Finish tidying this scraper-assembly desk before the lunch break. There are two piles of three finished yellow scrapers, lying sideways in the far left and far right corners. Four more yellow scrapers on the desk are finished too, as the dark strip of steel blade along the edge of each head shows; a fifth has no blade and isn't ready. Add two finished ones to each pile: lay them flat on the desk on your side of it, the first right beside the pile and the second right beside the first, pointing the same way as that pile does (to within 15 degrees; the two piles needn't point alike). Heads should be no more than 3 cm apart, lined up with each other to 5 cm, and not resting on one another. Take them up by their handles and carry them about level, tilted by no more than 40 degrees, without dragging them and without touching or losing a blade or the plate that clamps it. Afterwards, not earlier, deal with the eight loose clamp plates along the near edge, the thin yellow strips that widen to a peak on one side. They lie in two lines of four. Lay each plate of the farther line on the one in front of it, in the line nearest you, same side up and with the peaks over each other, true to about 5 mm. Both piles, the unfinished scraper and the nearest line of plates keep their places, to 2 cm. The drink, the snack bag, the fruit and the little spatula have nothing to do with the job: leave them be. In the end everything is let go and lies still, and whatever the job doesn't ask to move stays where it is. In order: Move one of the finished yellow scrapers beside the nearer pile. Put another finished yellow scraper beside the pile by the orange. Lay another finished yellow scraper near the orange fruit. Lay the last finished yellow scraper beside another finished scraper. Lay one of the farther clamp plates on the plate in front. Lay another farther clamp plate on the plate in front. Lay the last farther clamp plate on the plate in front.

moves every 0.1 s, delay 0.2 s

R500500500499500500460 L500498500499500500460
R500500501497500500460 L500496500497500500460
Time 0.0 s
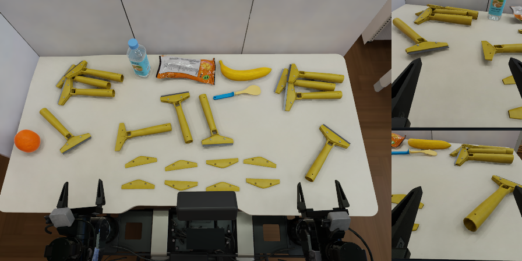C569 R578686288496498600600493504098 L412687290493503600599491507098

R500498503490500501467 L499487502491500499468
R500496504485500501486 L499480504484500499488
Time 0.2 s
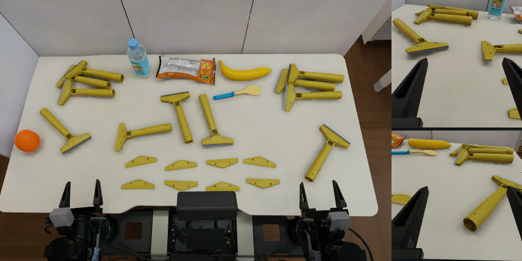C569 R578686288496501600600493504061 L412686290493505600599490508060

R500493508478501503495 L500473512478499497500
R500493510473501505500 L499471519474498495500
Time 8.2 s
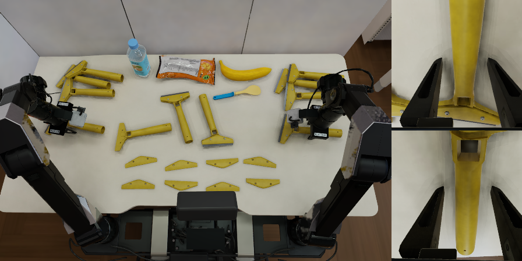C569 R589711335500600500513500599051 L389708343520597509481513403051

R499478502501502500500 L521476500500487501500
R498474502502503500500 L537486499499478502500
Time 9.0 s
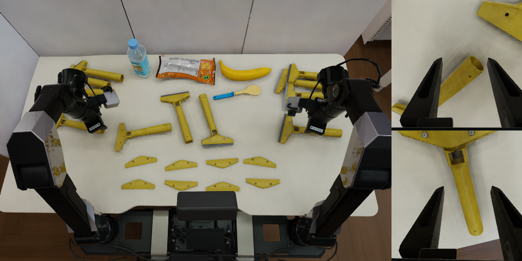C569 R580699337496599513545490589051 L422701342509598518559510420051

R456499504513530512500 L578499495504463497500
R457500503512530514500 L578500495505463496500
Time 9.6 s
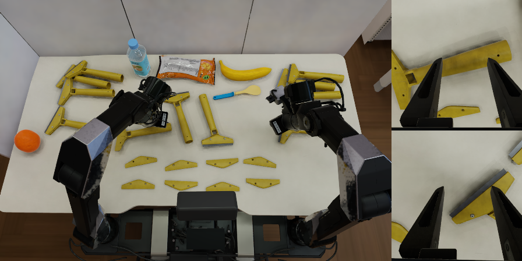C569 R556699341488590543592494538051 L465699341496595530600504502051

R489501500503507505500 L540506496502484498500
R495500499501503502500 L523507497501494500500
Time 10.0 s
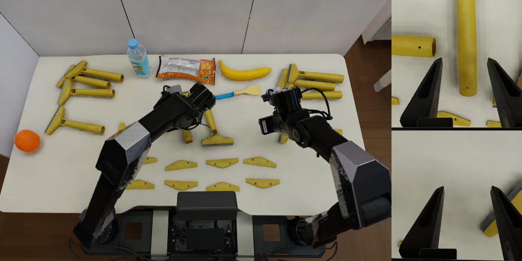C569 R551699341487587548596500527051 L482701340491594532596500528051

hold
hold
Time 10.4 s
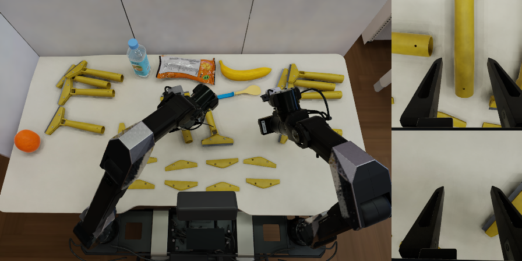C569 R551699341486587548596500527051 L482701341491594532596499529051

hold
hold
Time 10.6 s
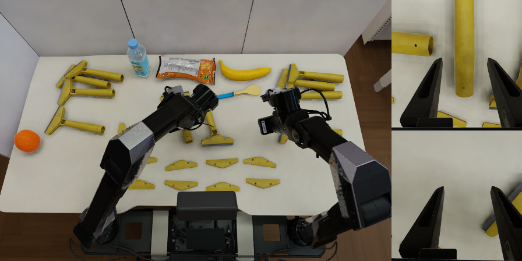C569 R551699341487587548596500527051 L482701340491594532596499529051

hold
hold
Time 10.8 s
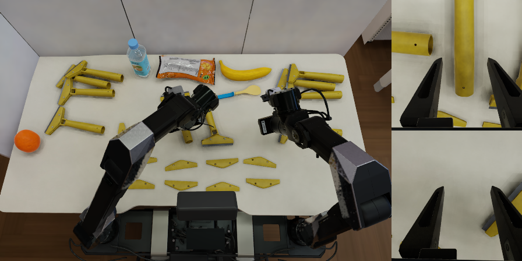C569 R551699341487587548596500527051 L482701340491594533596499529051

L500506500
L500512499
L500519498
L501522498
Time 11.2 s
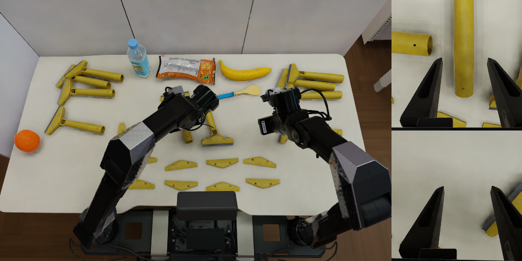C569 R551699341487587548596500527051 L482704340490594532596500529051

L501518499500500500491
L500514500500500500491
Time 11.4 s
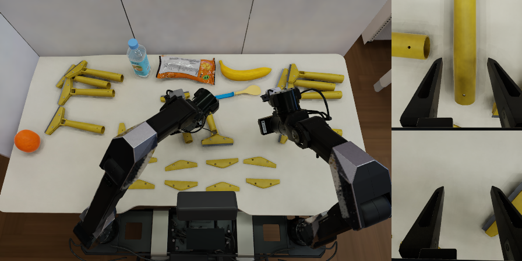C569 R551699341487587548596500527051 L482708340490594532596500529049

L500508500500500499462
L500504500500500500467
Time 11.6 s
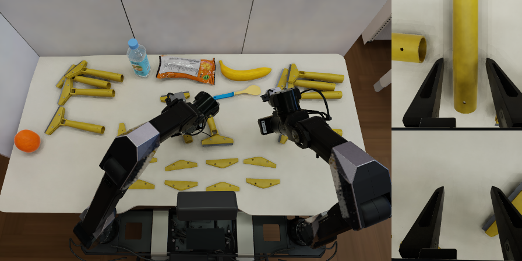C569 R551699341487587548596500527051 L482711340490594532596500529036

L500501501501500500480
L500500501501500499484
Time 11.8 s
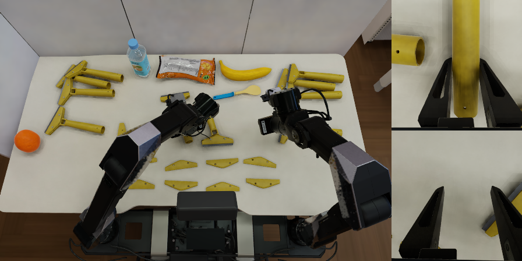C569 R551699341487587548596500527051 L482711340490594532596500529027

R499500500 L500495500500500499484
R497500501 L500491500500500500484
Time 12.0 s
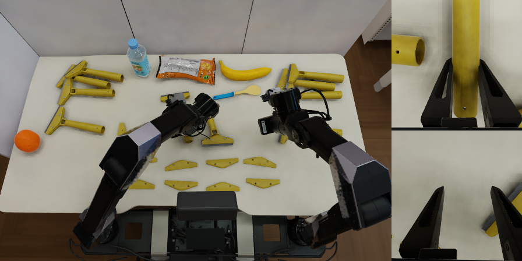C569 R551699341487587548596500527051 L482711340490594532596500529027

R489500502 L500480501
R482500503 L500470501
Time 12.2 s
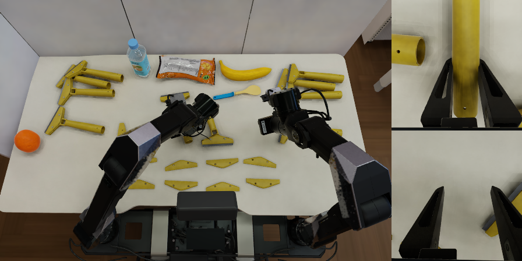C569 R550699341487587548596500526051 L482709339489594532596501529027

R470500504 L491474498501497499490
R462501505 L481484496501493499490
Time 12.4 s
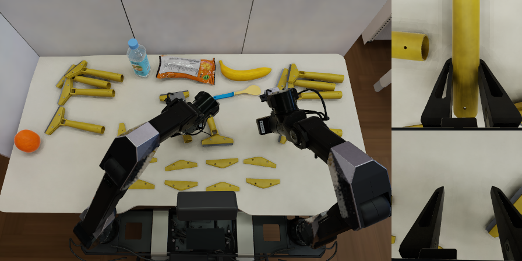C569 R546699341487586548597500526051 L482704339490594532596501529027

R453501506 L460492488500486500490
R449502506 L444494485501481499490
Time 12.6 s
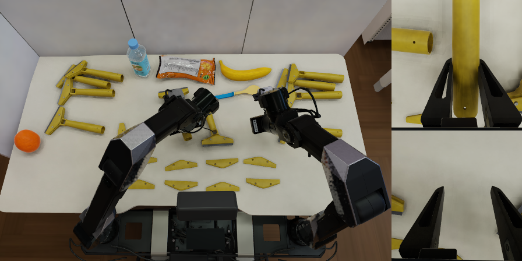C569 R541698342487586549597500525051 L480702338489594532595500532027

R447501506 L434493481501478499490
R448501507 L432492480502477499490
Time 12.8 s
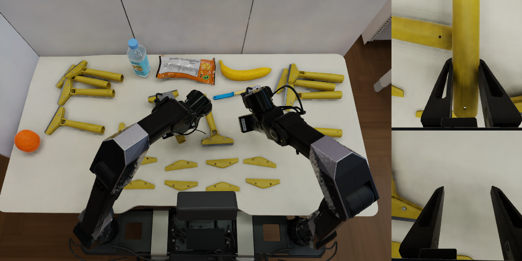C569 R529698343487587548597500525051 L467703334483594528588502548027

R451502507 L430493480502476499490
R454504506 L430494480502476499490
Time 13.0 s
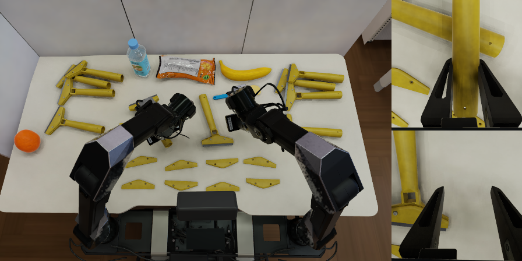C569 R522698344487587548597500526051 L457702330479594526581502558027

R464505504 L430494480502476499490
R472506504 L431495479502476499490
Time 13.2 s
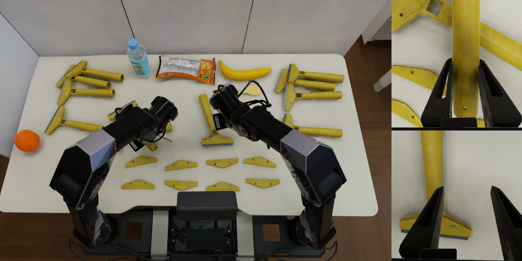C569 R511699345487587548596500526051 L440702325474594521568502573027

R484504503 L431496479502475499490
R492503502 L431496479502475499490
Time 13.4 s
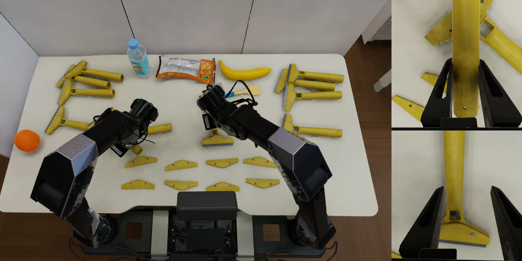C569 R506700346486587548596500527051 L427702321471594517556502583027

R498502500 L434498480502476499490
L438500480502478500490
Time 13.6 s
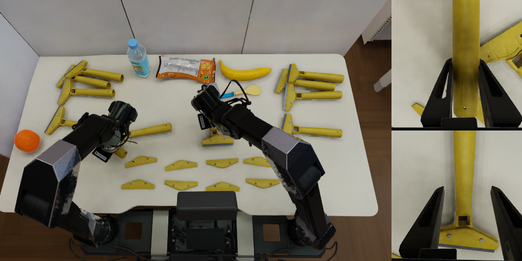C569 R505700346486587548596500527051 L418701318470594514545502589027

L454507485502483500490
L469513490501488500490
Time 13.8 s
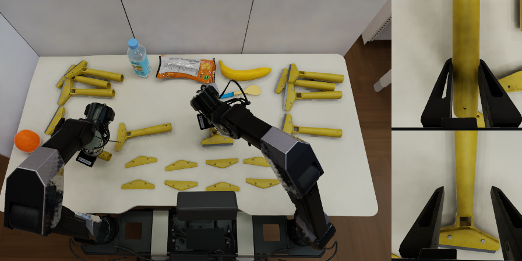C569 R505700346486587548596500527051 L406702314468594510532501595027

L485512495500495500490
L494509498
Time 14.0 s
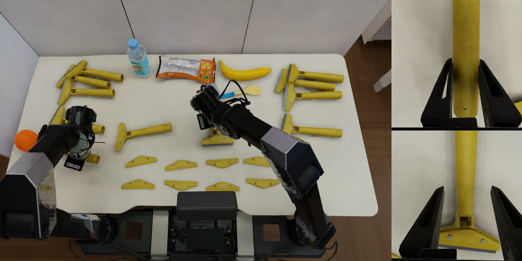C569 R505700346486587548596500527051 L399704312467594508523500597027

L498505500
L498502500
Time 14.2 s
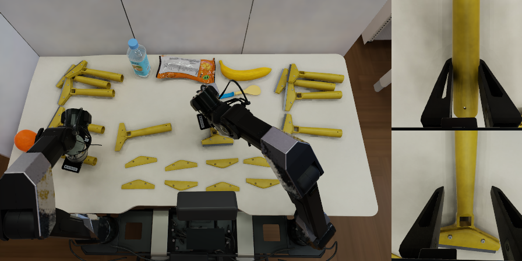C569 R505700346486587548596500527051 L398705311467594507522500598027

hold
hold
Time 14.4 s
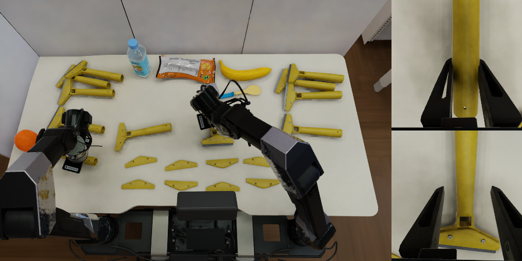C569 R505700346486587548596500527051 L398706311467594507522500598027

hold
R500506501 L497503501
R500512501 L496507501
R500520501 L495510501
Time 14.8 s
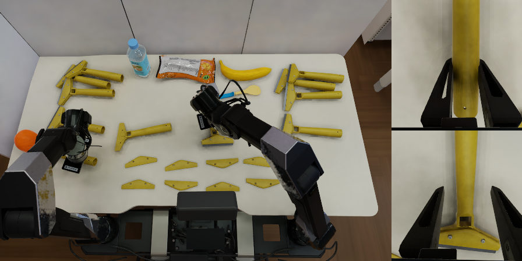C569 R505701346486586548596501527051 L397707312467594508522500598027

R501525500 L494512500
R501523499500500499491 L496510500
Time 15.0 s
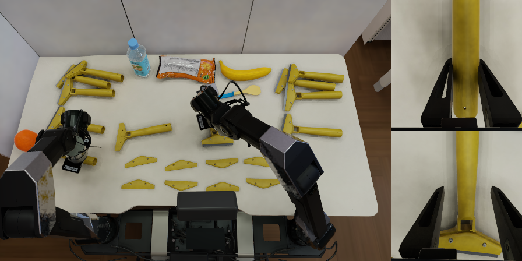C569 R505705347486586549596501527051 L396709312467594508522500597027

R501518499500500499491 L499508499
R501510499500500500462 L500505500500499500526
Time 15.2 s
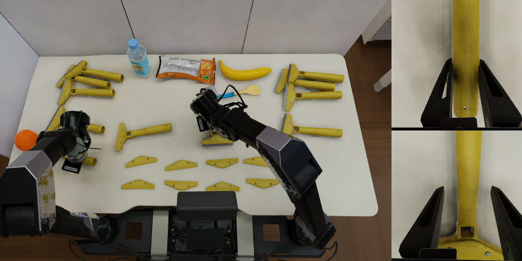C569 R505709347487586549596500527046 L396710312467594508522500598027

R501504500500500500466 L500503500500499500526
R500501500500500500480 L500501500500500500519
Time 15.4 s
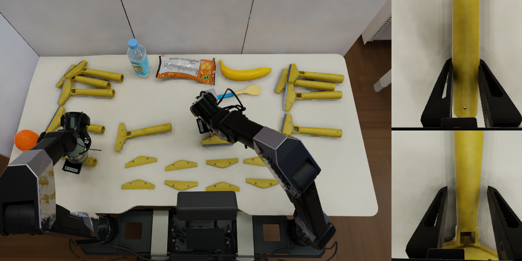C569 R505710347487586549596500527030 L396711312467594507522500598033

R500500500500500500486
R500496500500500500486 L500499500
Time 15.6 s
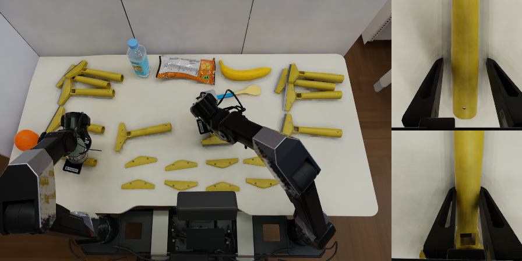C569 R505711346487586549596500527024 L396711312467594507522500598051

R500492500500500500486 L500497500
R501480500 L500488500
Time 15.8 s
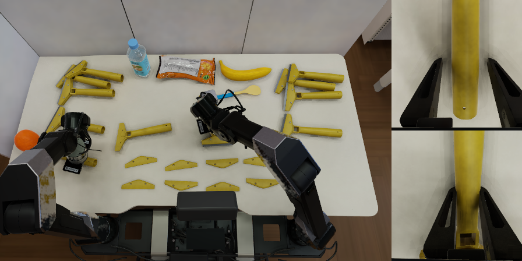C569 R505710346487587548596499527024 L396711312467594507522500598051

R500469501 L500480500
R509471497501507502490 L503469500501500499500
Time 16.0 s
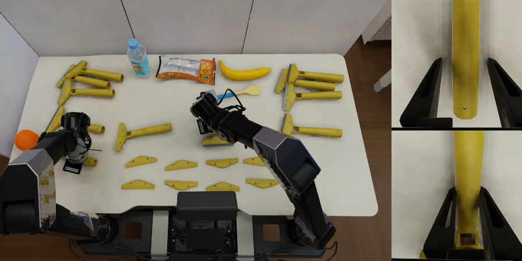C569 R506708346488588547596498527024 L396709311467594506522501598051

R519479493502514502490 L505463500
R539490482501525500490 L514464498501500496500
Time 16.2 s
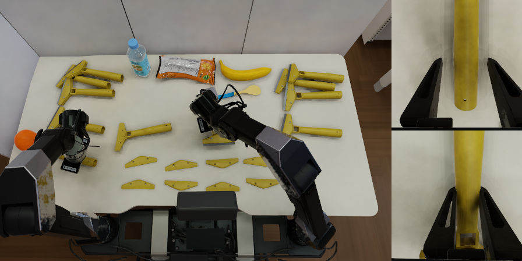C569 R506703346489587548597500523024 L396705311467594505521502598051

R554497473500534500490 L523468496500500494500
R562498467499538499490 L534477492499501492500
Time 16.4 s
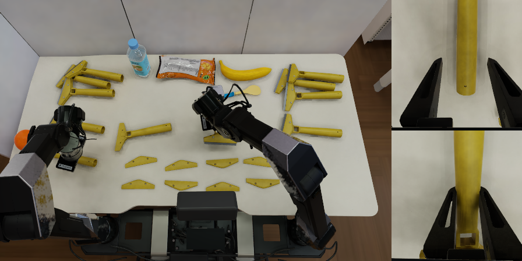C569 R513701343497586551600501505024 L398698311469595506520501598051

R564497467500539499490 L541486490499501490500
R565498467500540499490 L543493489498502490500
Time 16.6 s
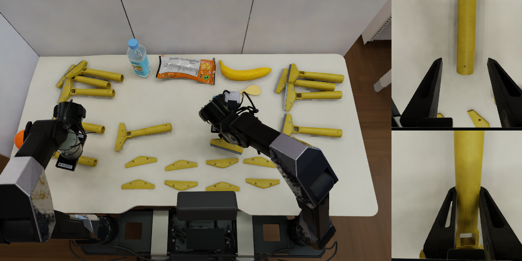C569 R525701337511587549597501477024 L403693309474596505519500598051

R567498467499540499490 L542497489498502491500
R566498468499540499490 L534500491498502493500
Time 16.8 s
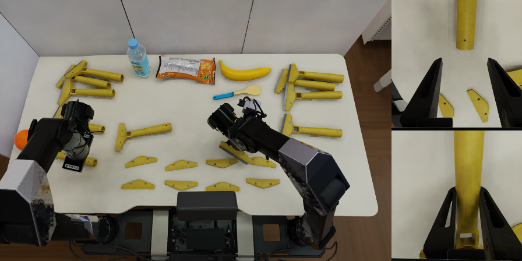C569 R541701329528587542583501444024 L414692307483598503519500598051

R566498468499541500490 L526500492499503494500
R566499467499541500490 L516500495499502496500
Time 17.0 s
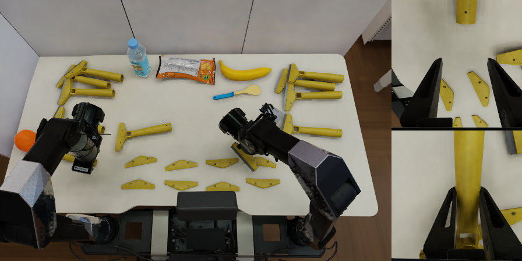C569 R554701323538587532563501422024 L420692305487599502520500598051

R566499467499541500490 L509500497
R563500467499540500490 L504500498
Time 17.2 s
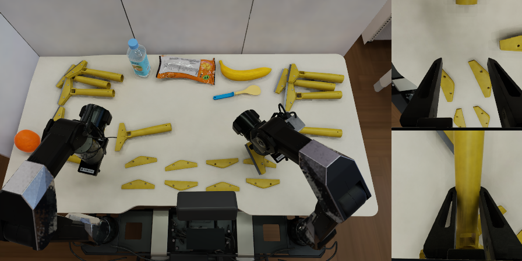C569 R563701318545587523544501410024 L422692305489599502521500598051

R560501469499538500490 L502499499
R544508476499528500490
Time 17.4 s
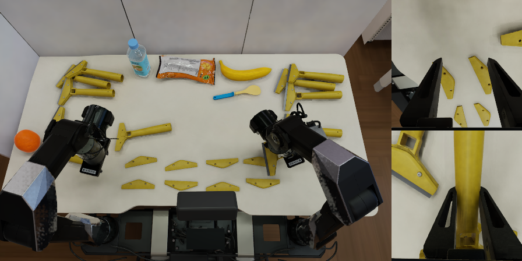C569 R579701311550587506511501401024 L423692305489599502521500598051

R530514483499519500490
R514514492500509500490
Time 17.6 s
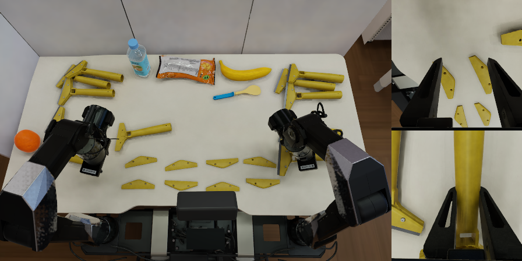C569 R587703307550586497493500400024 L423692305489599502521500598051

R506510496500504500490
R501505499
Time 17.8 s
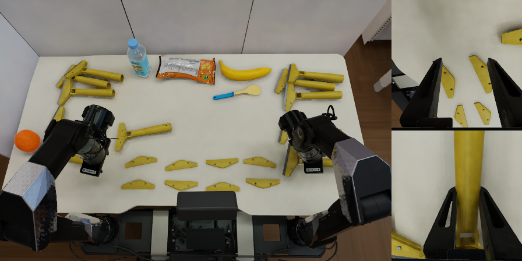C569 R589705306550586494488500401024 L423692305490599502521500598051

hold
hold
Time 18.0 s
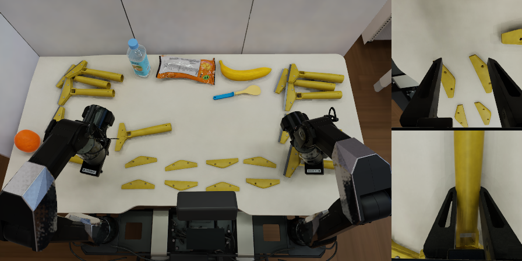C569 R589706305550586494488500401024 L423692305490599502521500598051

hold
R500503499
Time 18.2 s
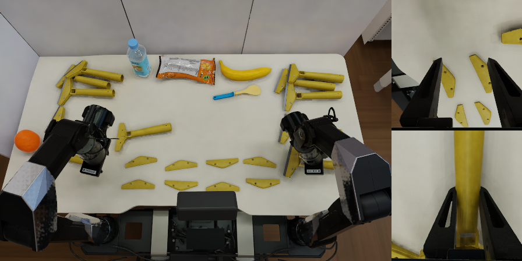C569 R589706306550586494488500401024 L423692305490599502521500598051

R500506499
R500508499
R500510498
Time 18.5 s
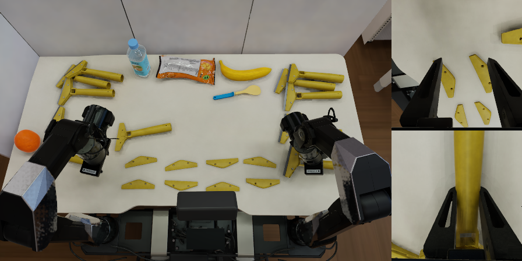C569 R589707305550586494487501401024 L423692305490599502521500598051

R500508498
R500507499
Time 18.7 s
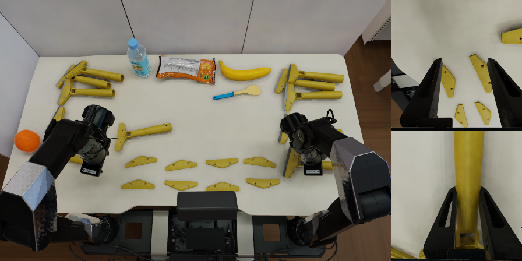C569 R589709305550586494487501401024 L423692305490599502521500598051

R500504500500500501528
R500503499500500500528
